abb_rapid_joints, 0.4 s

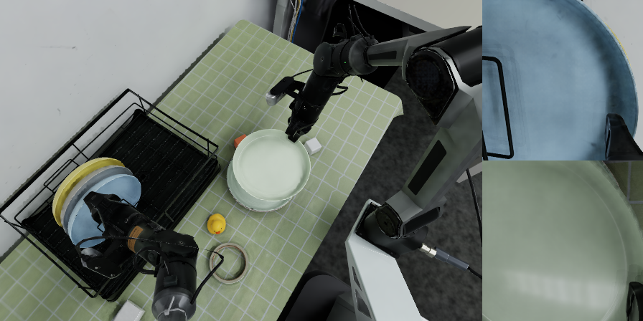R joints -31 105 -52 21 48 -44, 263 -396 112, 5 28 -96, -6 -96 -29, 4. L joints -47 131 -84 -73 -48 -43, 495 -9 197, 95 -1 -30, 30 -5 95, 22. Camera 179 -13 773, 21 -35 -91, -84 -55 2
T_ROB_R: MoveAbsJ [-31.5,105.3,-52.1,20.7,47.9,-44.0], vmax, fine, tool0;
T_ROB_R: g_MoveTo 4.0;
T_ROB_L: MoveAbsJ [-47.1,131.3,-84.5,-73.3,-48.1,-42.9], vmax, fine, tool0;
T_ROB_L: g_MoveTo 22.4;

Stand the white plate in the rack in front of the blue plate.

T_ROB_R: MoveAbsJ [-25.4,91.1,-52.8,7.3,51.2,-34.2], vmax, fine, tool0;
T_ROB_R: g_MoveTo 0.0;
T_ROB_L: MoveAbsJ [-52.0,121.0,-75.9,-75.3,-47.5,-52.5], vmax, fine, tool0;
T_ROB_L: g_MoveTo 23.2;
